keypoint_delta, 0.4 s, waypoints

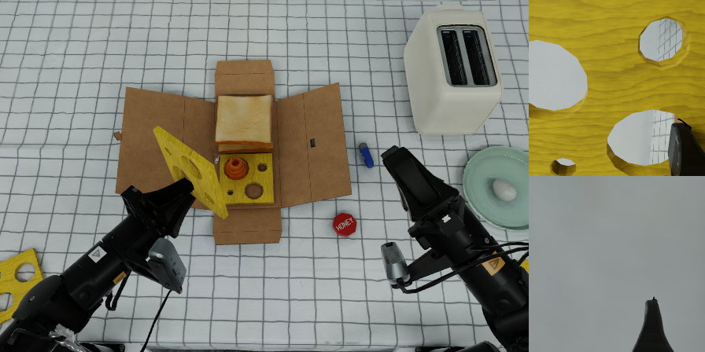R 146 460 216, -62 -30 72, -17 -85 -50, 42. L -113 602 234, 64 14 76, 11 95 -28, 14. Camera 857, 0 92 39, 100 0 0

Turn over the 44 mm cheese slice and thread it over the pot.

R460502445424449391437524342 L545458466577438388584464360
